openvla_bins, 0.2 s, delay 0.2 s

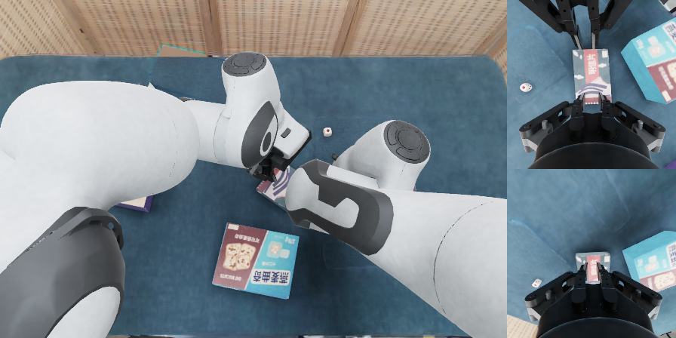R 151 61 814, -18 30 94, -62 71 -34, 20. L 52 2 849, 20 51 84, -64 72 -28, 30. Camera 861, 0 -35 -94

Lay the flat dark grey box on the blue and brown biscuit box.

135 133 127 131 132 125 78 120 121 129 130 128 126 90
